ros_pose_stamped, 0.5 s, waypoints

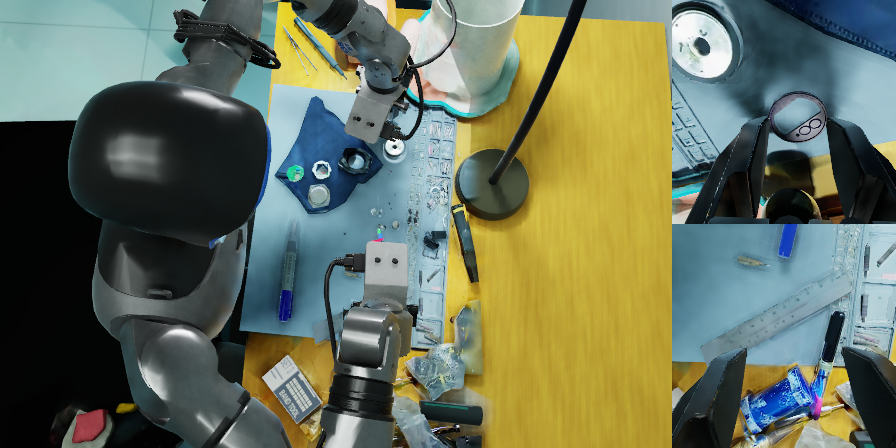R 211 -37 84, -1 27 -96, 100 0 -1, 54. L 203 279 15, 0 0 -100, -94 35 0, 32. Camera 165 -155 915, -2 27 -96, 100 6 0
right_pose: {position: {x: 0.2107, y: -0.0367, z: 0.0838}, orientation: {x: -0.700, y: -0.700, z: -0.093, w: 0.103}}
right_gripper: {position: 0.0538}
left_pose: {position: {x: 0.2035, y: 0.2795, z: 0.0145}, orientation: {x: 0.571, y: -0.821, z: -0.001, w: 0.001}}
left_gripper: {position: 0.0321}

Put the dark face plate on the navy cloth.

right_pose: {position: {x: 0.2105, y: -0.0366, z: 0.0837}, orientation: {x: -0.700, y: -0.700, z: -0.093, w: 0.104}}
right_gripper: {position: 0.0535}
left_pose: {position: {x: 0.2035, y: 0.2802, z: 0.0420}, orientation: {x: 0.571, y: -0.821, z: -0.001, w: 0.001}}
left_gripper: {position: 0.0190}
